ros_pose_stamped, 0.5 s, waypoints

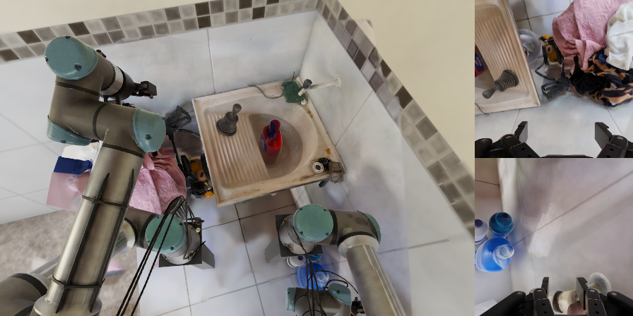R -257 -466 -235, 28 -58 -77, -4 -80 59, 41. L 377 287 423, 49 0 -87, 1 100 0, 87. Camera -153 11 991, 46 -2 -89, -7 -100 -1
right_pose: {position: {x: -0.2569, y: -0.4660, z: -0.2348}, orientation: {x: 0.939, y: 0.024, z: 0.139, w: 0.313}}
right_gripper: {position: 0.0406}
left_pose: {position: {x: 0.3770, y: 0.2865, z: 0.4231}, orientation: {x: 0.003, y: 0.968, z: -0.001, w: 0.252}}
left_gripper: {position: 0.0874}

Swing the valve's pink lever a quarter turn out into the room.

right_pose: {position: {x: -0.2681, y: -0.4274, z: -0.1860}, orientation: {x: 0.939, y: 0.025, z: 0.139, w: 0.314}}
right_gripper: {position: 0.0801}
left_gripper: {position: 0.0875}
